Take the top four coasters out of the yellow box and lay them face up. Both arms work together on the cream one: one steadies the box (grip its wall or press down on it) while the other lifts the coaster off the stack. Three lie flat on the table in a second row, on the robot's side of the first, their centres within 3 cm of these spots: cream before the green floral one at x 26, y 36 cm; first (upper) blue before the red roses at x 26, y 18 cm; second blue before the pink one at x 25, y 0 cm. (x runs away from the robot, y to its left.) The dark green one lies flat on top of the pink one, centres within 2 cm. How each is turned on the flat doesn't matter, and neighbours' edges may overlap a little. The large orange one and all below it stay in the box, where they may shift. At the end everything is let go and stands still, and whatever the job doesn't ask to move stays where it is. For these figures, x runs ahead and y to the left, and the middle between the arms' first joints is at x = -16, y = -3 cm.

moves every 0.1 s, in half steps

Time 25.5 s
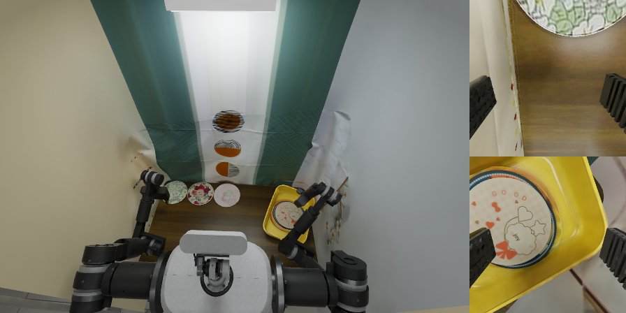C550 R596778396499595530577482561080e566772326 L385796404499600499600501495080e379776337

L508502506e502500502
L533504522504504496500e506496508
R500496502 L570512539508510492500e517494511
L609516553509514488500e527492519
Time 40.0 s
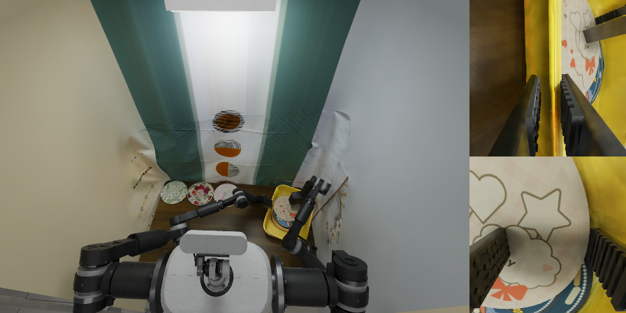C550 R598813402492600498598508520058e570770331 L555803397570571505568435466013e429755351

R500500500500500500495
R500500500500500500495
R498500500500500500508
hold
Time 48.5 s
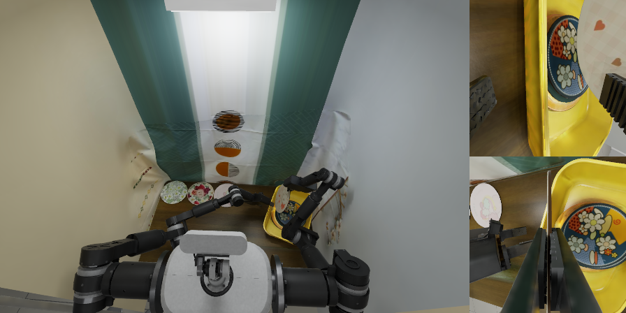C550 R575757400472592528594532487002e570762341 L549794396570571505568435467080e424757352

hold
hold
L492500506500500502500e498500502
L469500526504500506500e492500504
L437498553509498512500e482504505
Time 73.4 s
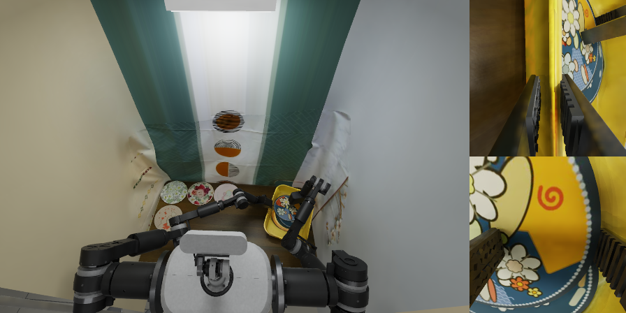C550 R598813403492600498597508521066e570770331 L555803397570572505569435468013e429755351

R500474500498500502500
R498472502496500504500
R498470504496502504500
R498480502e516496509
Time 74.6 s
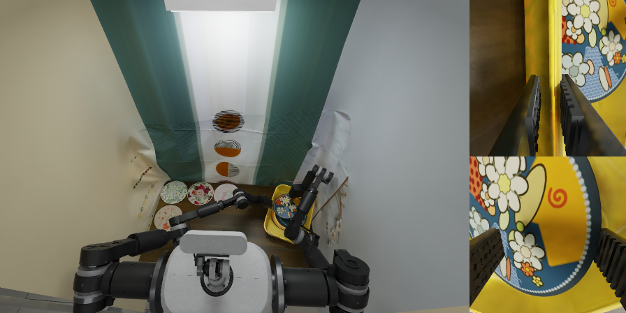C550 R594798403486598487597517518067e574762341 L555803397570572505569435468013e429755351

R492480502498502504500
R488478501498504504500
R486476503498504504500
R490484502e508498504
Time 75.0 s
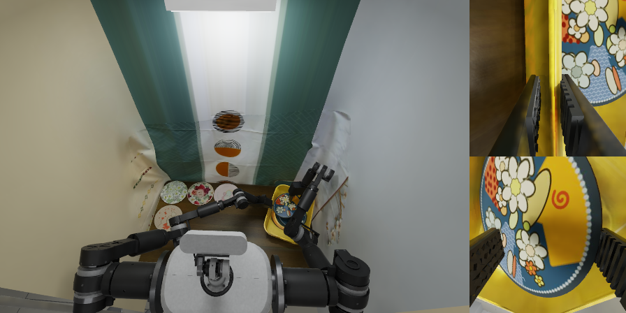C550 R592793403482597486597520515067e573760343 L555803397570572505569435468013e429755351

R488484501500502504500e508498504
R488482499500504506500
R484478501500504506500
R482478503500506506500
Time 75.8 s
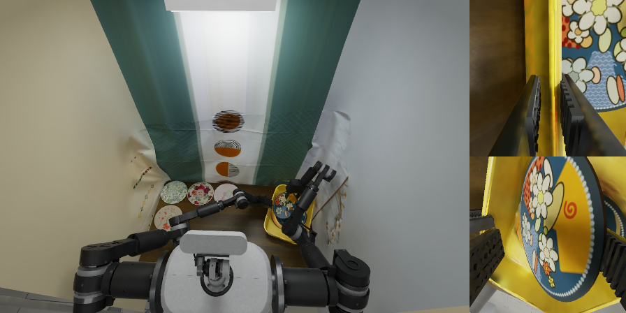C550 R584786403472595491595529508067e570759344 L555803397570572505569435468013e429755351

R476484501506508510500
R482488501504506506500e500506494
R490494500e508508494
R496500500502502498500
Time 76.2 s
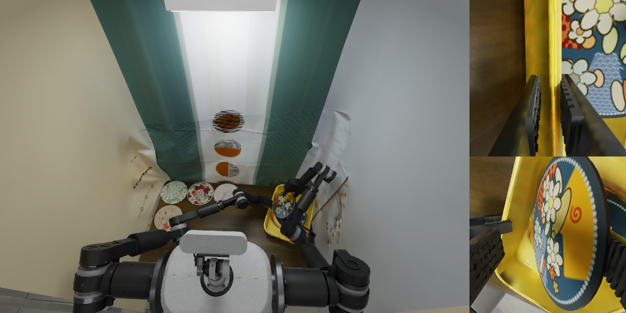C550 R580783404468595495594533506067e569759343 L555803397570572505569435468013e429755351

R496498500
R496498500
R496498500500502500500
R496498500502504502500
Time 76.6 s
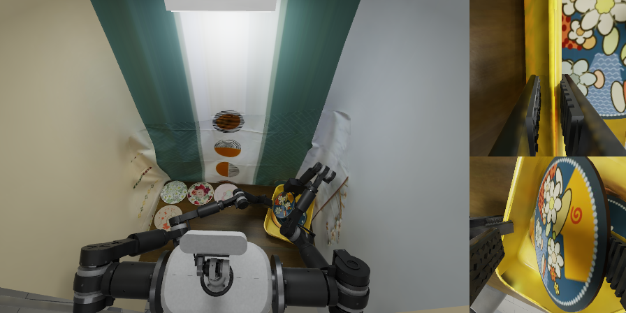C550 R579783404468595496595532505067e568759343 L555803397570572505569435468013e429755351

R496498500e510508494
R496498500e514510495
R502500498
R500500500500502498500
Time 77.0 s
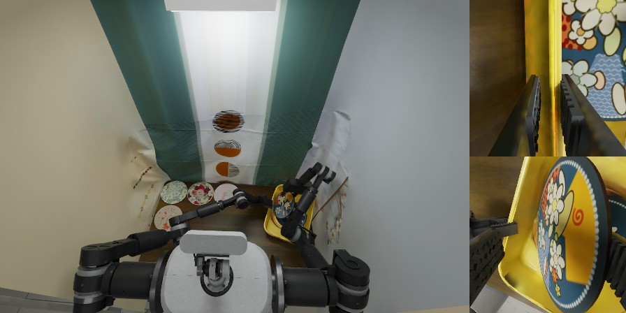C550 R578782404467594497594533504067e569760342 L555803397570572505569435468013e429755351

R498500500
R496498500502502500500
R496498500
R496498500e510506496
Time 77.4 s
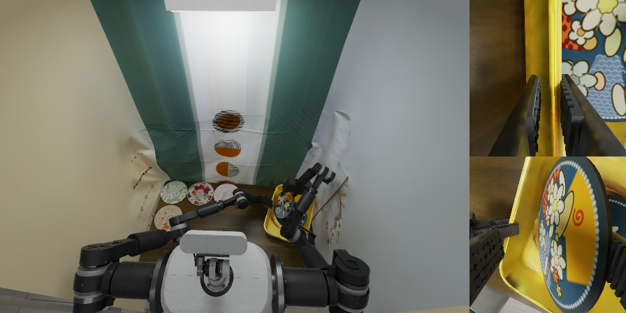C550 R577782404467594498594533503067e569761342 L555803397570572505569435468013e429755351

R496498500500502500500e512508495
hold
hold
hold
hold
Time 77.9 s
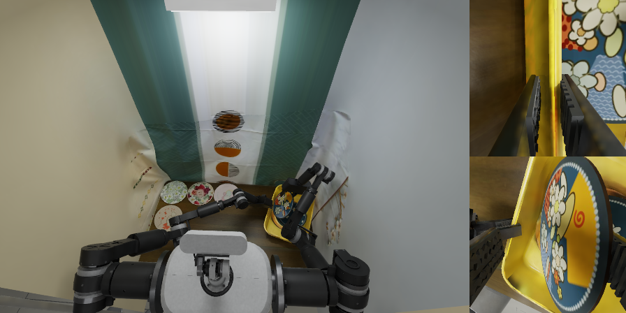C550 R577782404467594499594533503067e570761341 L555803397570572505569435468013e429755351

R502500500500500500490
hold
R500498500500500500460
R500498500500500500460
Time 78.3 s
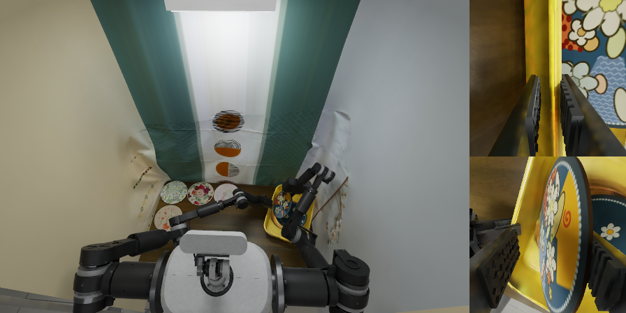C550 R577782404467594498594533503034e570761341 L555803397570572505569435468013e429755351

R500496500500500500460
R500496500500500500475
R500494500500500500491e514504499
R500492500e514504499
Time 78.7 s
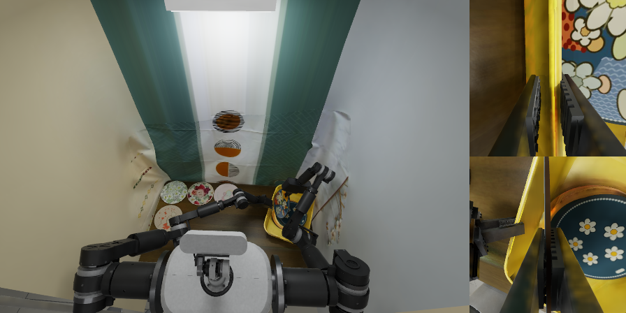C550 R576781404467594498594533503003e571762342 L555803397570572505569435468013e429755351

R504494500
R502496502
R502486498504504500499 L498498500500500500514
R506476494508506500499 L498496500500500500513
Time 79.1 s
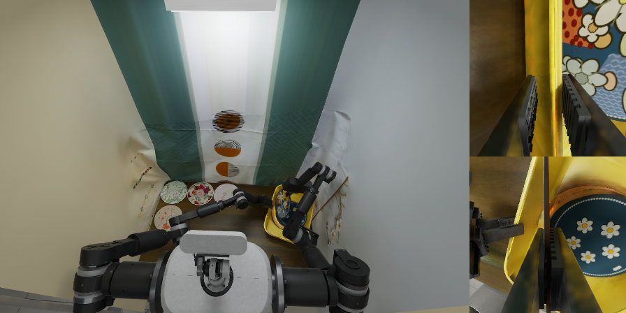C550 R577779403468595501595532502002e572762342 L555803397570572505569435468022e429755351

R506472492508508500499 L498496500500500500508
R506472492508508500499 L498498500
R506474492508508500499 L498496500
R504482494506506500499 L498496500
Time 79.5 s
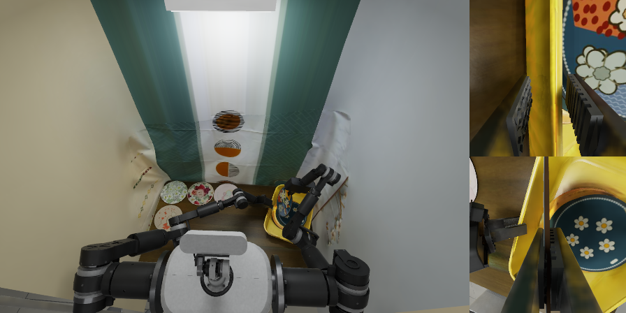C550 R579773402468595508595532498002e571762341 L554802397569572505569435468026e428755351

R502482494506504500499e510506496 L496492500500500500520e502508490
R504476494508506500499e512506497 L492490498500500500520e500510490
R510476492508508500499 L494488498500500498507
R506478492506506500499 L494490500
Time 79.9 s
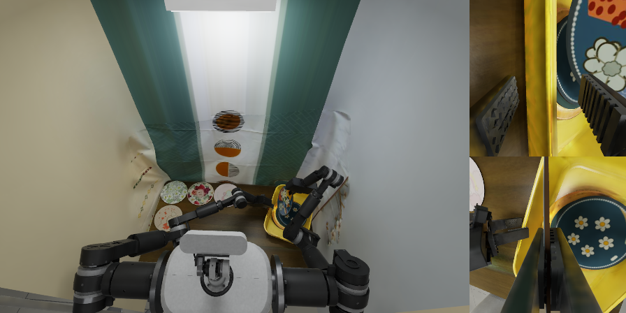C550 R579769400469594514595532496002e572763340 L553800396570571505569435468046e428756350

R504480494506506500499 L492492500
R504480496506506500499 L494492498
R504484496 L496492500
R504480496506504500499 L494488500500500500534
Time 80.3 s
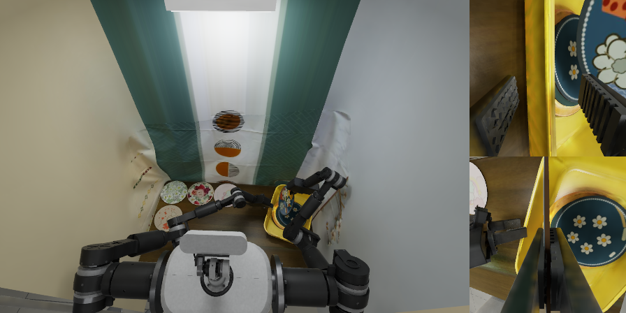C550 R580765399470594518594532493002e572763340 L552799396570571505569435468053e426757351

R504474494508506500499 L490484500500500500534
R506472492508508500499 L490482500500500500518
R506472492508508500499e512502501 L490482500e498504496
R506472492508508500499e514502501 L492480500e498504496
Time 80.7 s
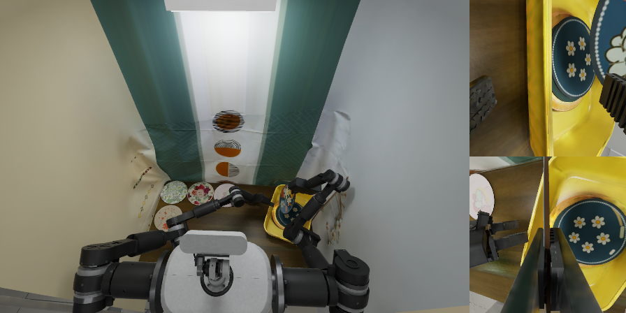C550 R581760397470592525594533490002e572763341 L550795396569572505569435469080e425757351

R508482496506506500499 L496486500
R502492498 L498494500
hold
hold
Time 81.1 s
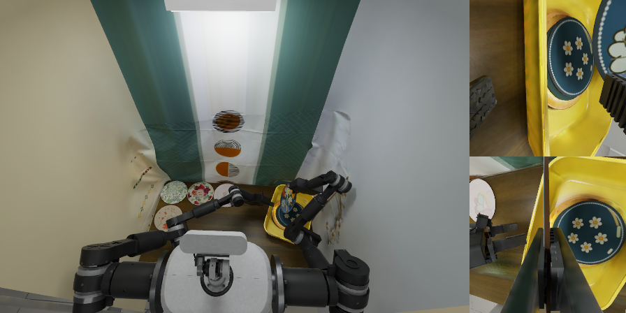C550 R582758397471592527594533489002e573763341 L549794396570572505569435468080e425758351

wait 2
L494500504e498500502
L477498515502500504500e494502502
L451498530502500508500e486506501
L428496544502498510500e478510501
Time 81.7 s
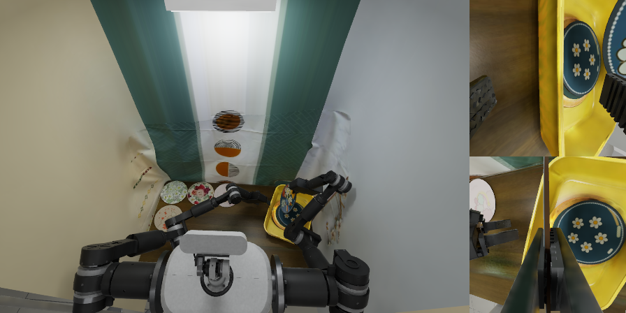C550 R582758397471592527594533489002e573763341 L542794400567574506572438468080e422758351

L403496555503496514500e470512501
L379496562503496518500e464516500
L355494567503494518500e460518498
L333492568501492520500e454520496
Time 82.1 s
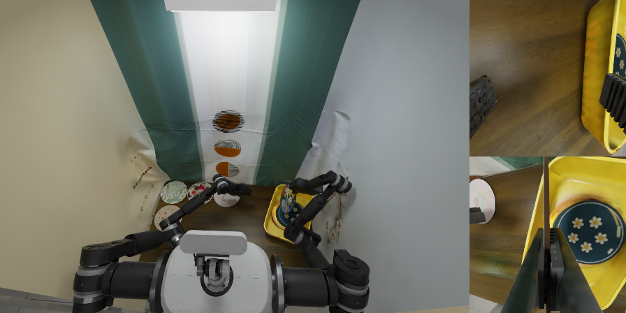C550 R582758397471592527594533489002e573763341 L515793412555583509580449469079e415762351

L313492563499492522500e452518496
L298488554499490522500e450518496
L284488541497488524500e448518493
L277486525495488524500e448516493
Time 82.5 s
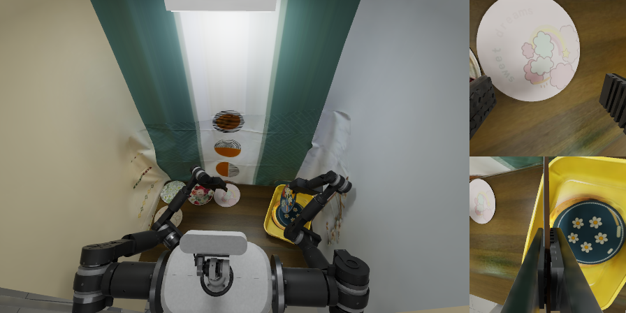C550 R582758397471592527594533489002e573763341 L472791422539592510590465475079e405765350

L280482509493488522500e450514492
L285482493491486520500e452514492
L299480476489486519500e455512490
L316480463489486517500e459510490
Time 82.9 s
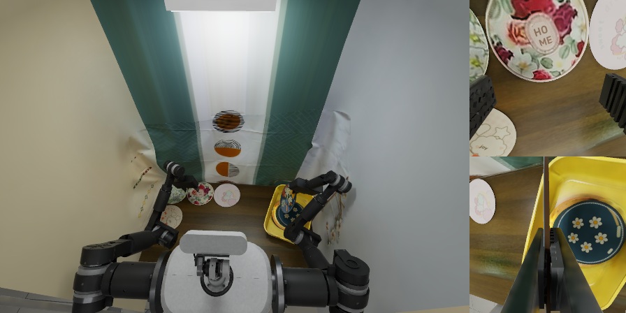C550 R582758397471592527594533489002e573763341 L428787418523597505596478485079e396768348

L338480458489488515500e463508490
L366482455491490510500e470506491
L394484457492490508500e474506491
L424488466494492506500e482504495
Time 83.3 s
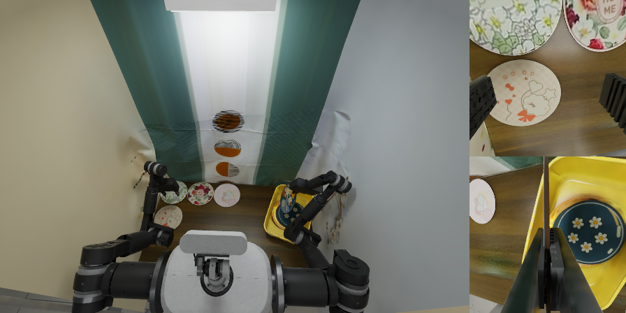C550 R582758397471592527594533489002e573763341 L402784409516599500599484493079e390769346

L457492480496496502500e490502498
L484498493e496500500
hold
hold
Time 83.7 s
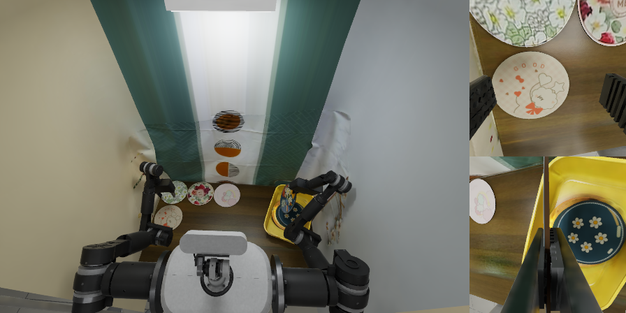C550 R582758397471592527594533489002e573763341 L398783407515599498599485495079e389770346

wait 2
R496500506502498498499e500500500
R483496519506494498499e500500500
R464490534510490496499e498498502
R440484549514486493499e496498504
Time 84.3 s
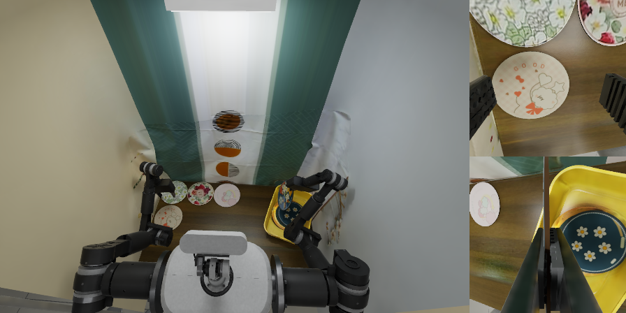C550 R576757402472591531595531495002e573763341 L398783407515599498599485495079e389770346

R415480560518482493499e494498504
R389480566522476495499e494498502
R363482563522472499499e494500502
R336486552520472503499e494498504
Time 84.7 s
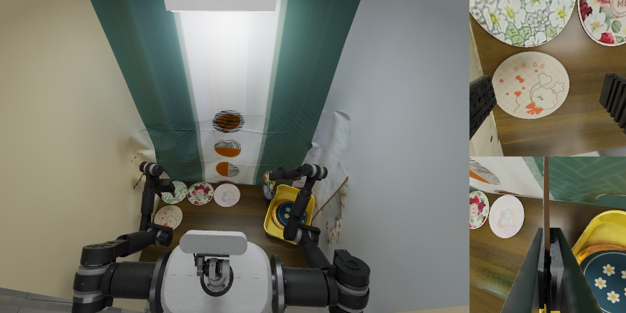C550 R551752416466585540594529516002e572763341 L398783407515599498599485495079e389770346

R314492537516470507499e494498504
R299504516511468511499e496498506
R291516492505470516499e498500504
R292532470497472520499e500500504
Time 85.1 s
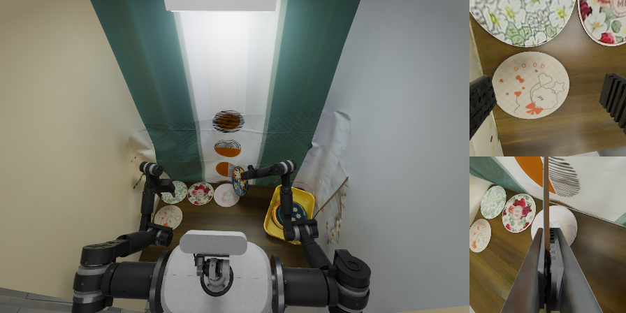C550 R508753418448577537584539538002e571762342 L398783407515599498599485495079e389770346

R301546452489476521499e502500504
R319560437483480519499e502500506
R338570428477484519499e504500506
R364578427471492517499e506500506
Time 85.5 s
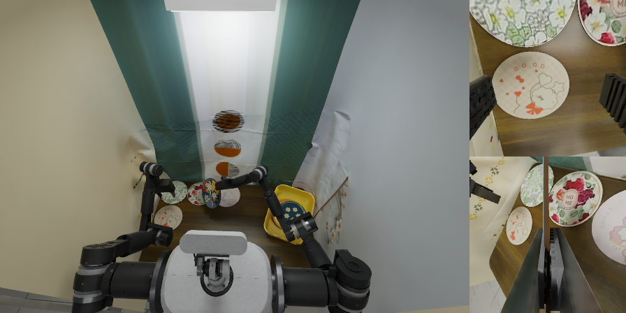C550 R470764405431570519571558540002e572762344 L398783407515599498599485495079e389770346

R388582429467498514499e508498508
R409582438467500512499e508496508
R432580451468504510499e508496508
R450574462470508505499e508498506
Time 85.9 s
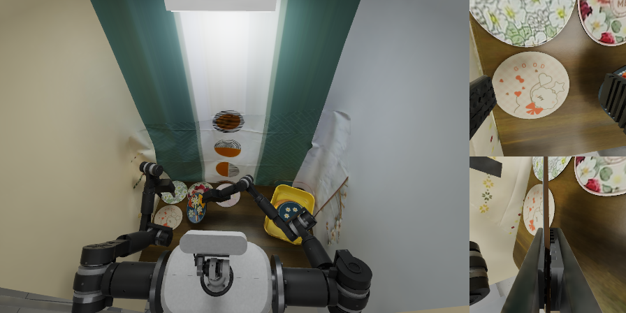C550 R452779393425566504565573523002e573762345 L398783407515599498599485495079e389770346

R465566472474510503499e506498506
R475554481478510503499e506498506
R485540489484508501499e504498504
R494524496492504500499e502498502
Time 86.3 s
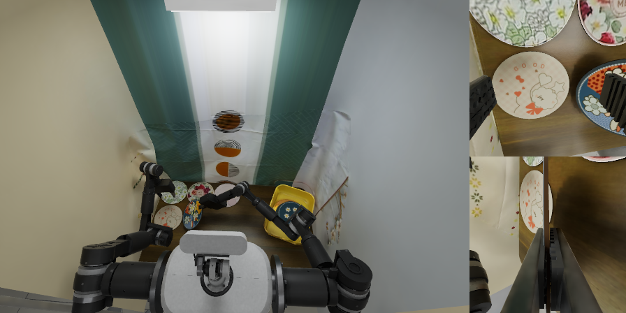C550 R447789389423564499564576508002e574762346 L398783407515599498599485495079e389770346

R498510498e502500502
hold
hold
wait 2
R500512500
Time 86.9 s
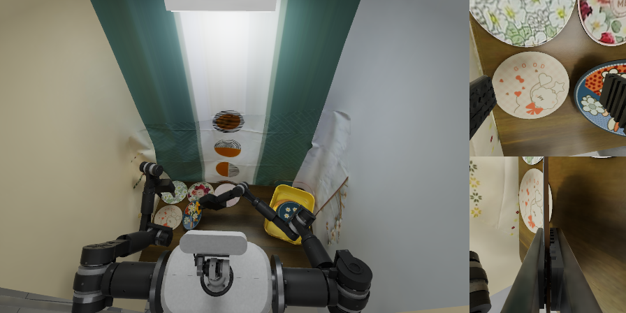C550 R447790389423564499564577507002e574762346 L398783407515599498599485495079e389770346

R500524500
R500520500
R502516500500500498514e485518477
R506516502500500498512e485520475
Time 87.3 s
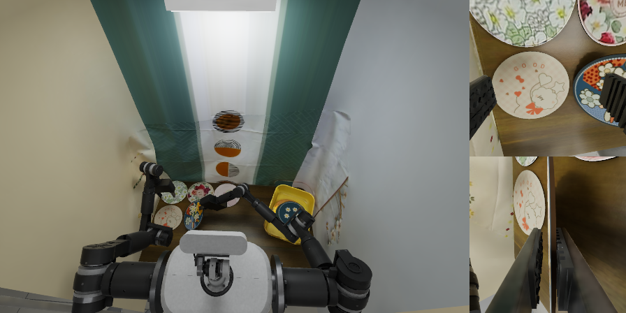C550 R447793390424565500565576508009e573763344 L398783407515599498599485495079e389770346

R506518498498502502522
R512524499498500502516
R512524499498500500506
R512524501500502500518
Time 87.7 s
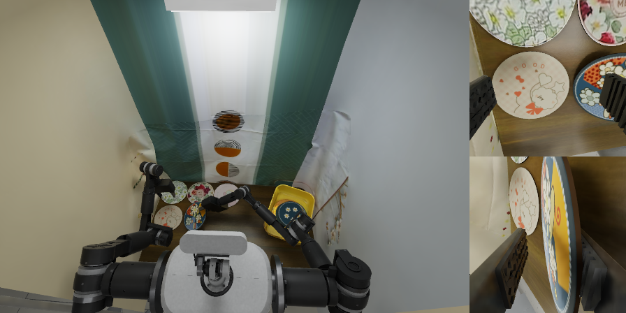C550 R449797390423564499564577507031e573766341 L398783407515599498599485495079e389770346

R510526500500500500518
R510530500500500500506
R506530502500500500517
R504530500498500498517
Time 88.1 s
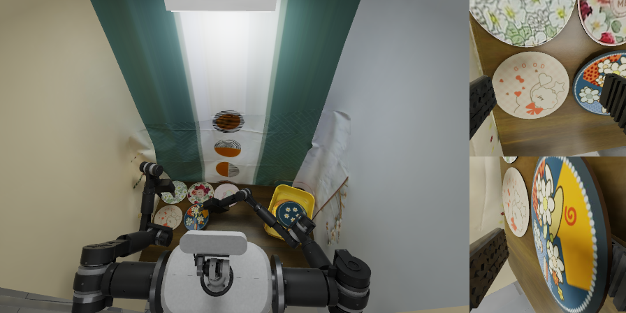C550 R451803390423564499564577508063e574768338 L398783407515599498599485495079e389770346

R504528500498500498506
R500522500500500500515e491510486
R496518498500500500515e489510487
R506508498500500500505
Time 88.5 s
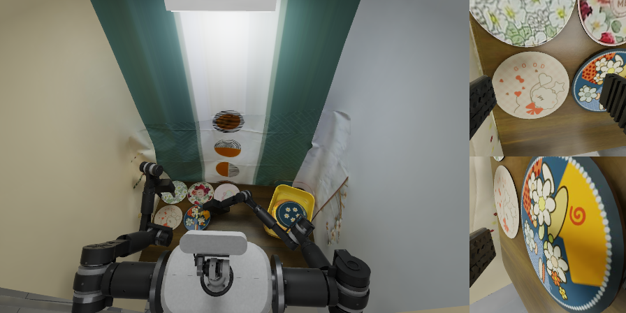C550 R451808390424565499564576507080e573769337 L398783407515599498599485495079e389770346

R520502501
R524502503
R524502505
R522500503
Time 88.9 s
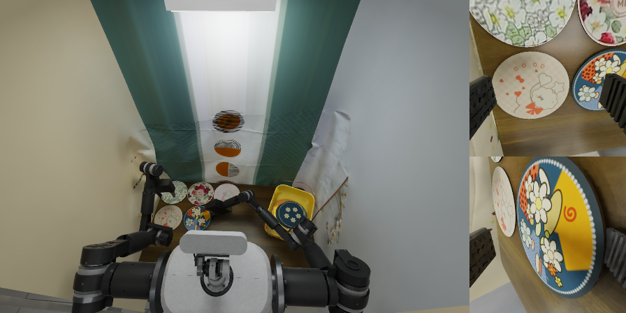C550 R455808391424565499565576508080e576770336 L398783407515599498599485495079e389770346

R520500503
R516500503
R512500501
R508488502500500500480
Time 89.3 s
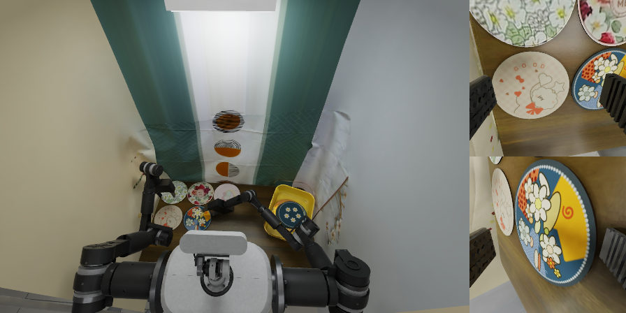C550 R458807391424565499565576508075e579771336 L398783407515599498599485495079e389770346

R506478502500500502480
R506472502500500502491
R508472502
R506476504
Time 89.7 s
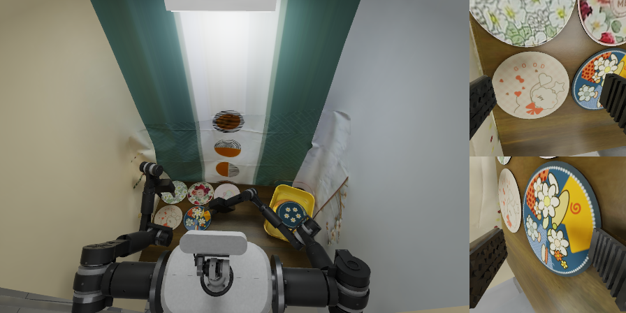C550 R459802391423564499564577507062e580770337 L398783407515599498599485495079e389770346

R504488502
hold
hold
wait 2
R500498502e498500500
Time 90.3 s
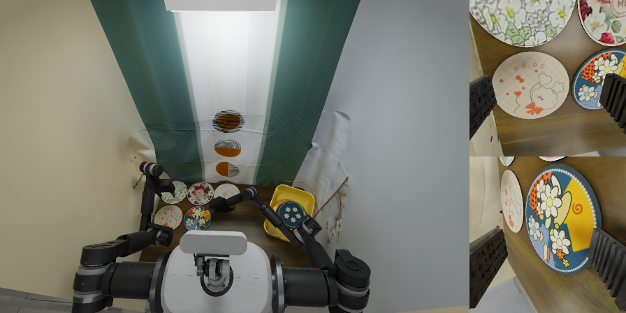C550 R459801391423564499564577508062e581770337 L398783407515599498599485495079e389770346

R504494504506498498500e496500500
R508490508512496493500e494500498
R515484515516494493500e490500498
R521478523520492491500e490500496
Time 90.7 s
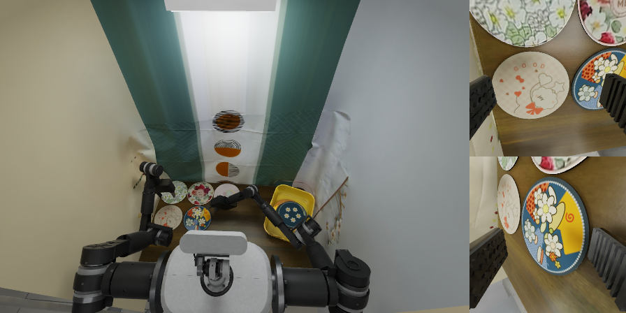C550 R463799394427568503567572517062e580770337 L398783407515599498599485495079e389770346

R529474529523492489500e486500497
R538468536527492487500e484502495
R550468544527494483500e482502493
R563464551527496479500e480500495
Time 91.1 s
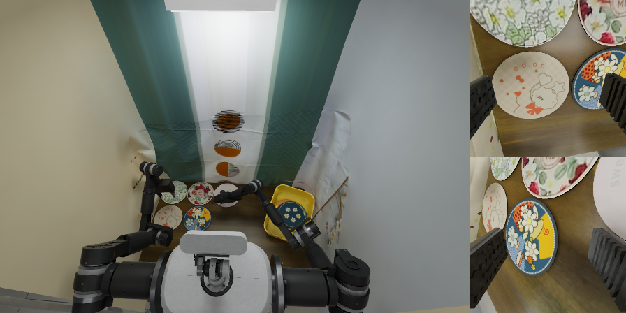C550 R473794402436576513575557534062e577770336 L398783407515599498599485495079e389770346

R577464556527498477500e482500495
R593464560525502475500e482500493
R611464561521506473500e482500493
R625464558517508473500e482500493
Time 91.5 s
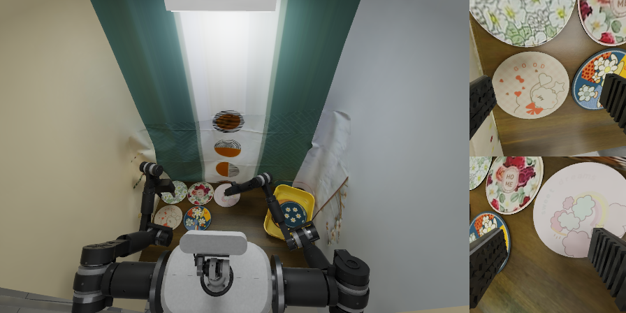C550 R495787415453584528585533541062e573770335 L398783407515599498599485495079e389770346

R639470549511512471500e482500493
R650476535505516472500e484500493
R657480520501520474500e484500493
R662486504495522474500e484500493
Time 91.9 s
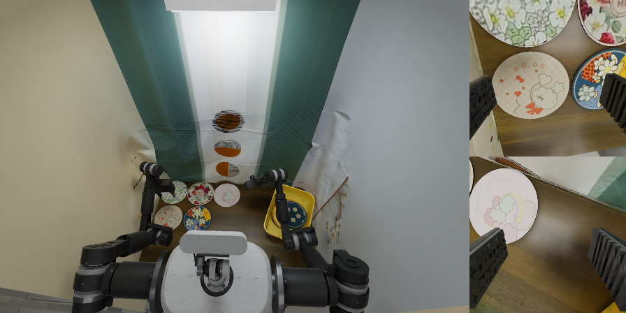C550 R528783421477591534594512531062e570770334 L398783407515599498599485495079e389770346

R660492486487524479500e486498495
R653498470483524483500e488498497
R642502455479524485500e488498495
R627506442477526489500e490498494
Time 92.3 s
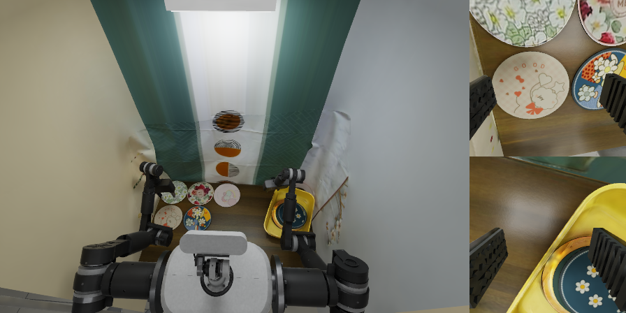C550 R560783414496597524599501513062e568769333 L398783407515599498599485495079e389770346

R609508435476524493500e490500494
R593510433476522497500e492500496
R575510436478520499500e494500496
R557510439482516501500e494500494
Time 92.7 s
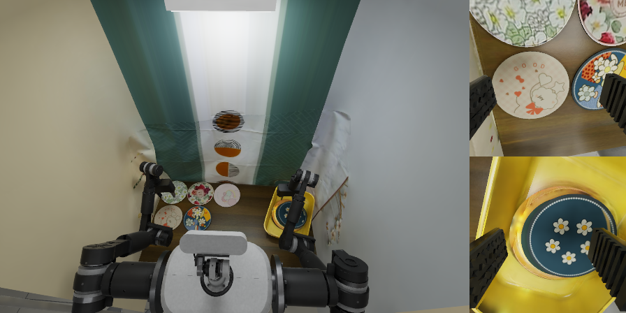C550 R579785400501600507600499498062e566769332 L398783407515599498599485495079e389770346

R542508450484514503500e496500496
R528506463488510503500e498500498
R515502479494506502500e498500498
R506502492e498500498
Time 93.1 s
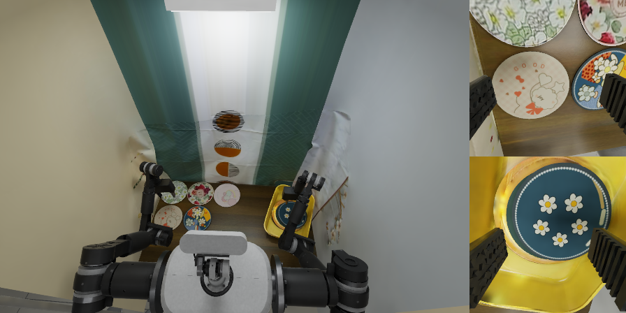C550 R584786393500600500600500492062e566769331 L398783407515599498599485495079e389770346

R500500498
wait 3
L508500504e502500502
L531504517502502498500e508498504
L562512531506506496500e514496505
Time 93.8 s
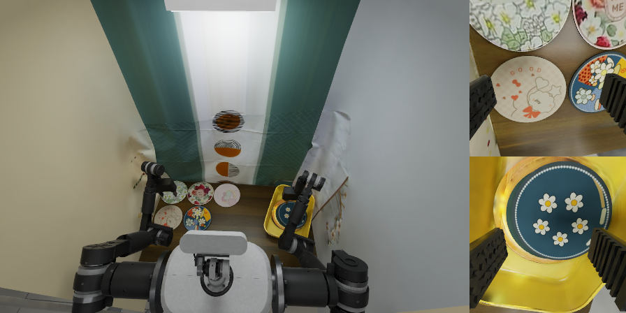C550 R584786393500600500600500492062e565769331 L402784410516599500599484493079e390769346

L592516544508510494500e522496507
L623520548509512490500e528492509
L653522549511512487500e533490510
L676526541509514486500e539488512
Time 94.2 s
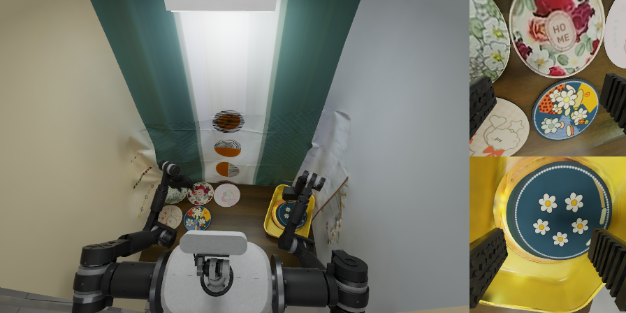C550 R584786393500600500600500492062e565769331 L430788421524597506596477484079e396768348

L696526530509516482500e545486512
L713526518509514480500e549484512
L722526501507514478500e551482512
L725524481505514478500e553480511
